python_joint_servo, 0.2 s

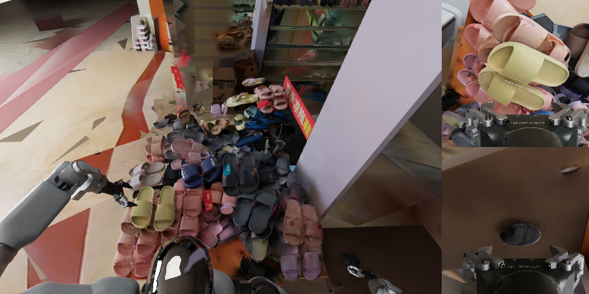R joints -136 32 79 63 -119 11 37, 184 -846 65, 65 -20 -73, 29 96 -1, 102. L joints 61 39 -26 -104 104 -28 -65, 409 296 432, 22 -44 -87, 90 44 0, 102. Camera -101 -65 1274, 70 -5 -71, -4 -100 3
right.servo_j([-2.369, 0.564, 1.387, 1.093, -2.076, 0.192, 0.638])
right.gripper.move(0.102)
left.servo_j([1.069, 0.684, -0.451, -1.807, 1.815, -0.496, -1.127])
left.gripper.move(0.102)

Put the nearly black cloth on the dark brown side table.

right.servo_j([-2.493, 0.617, 1.552, 1.188, -2.090, 0.256, 0.665])
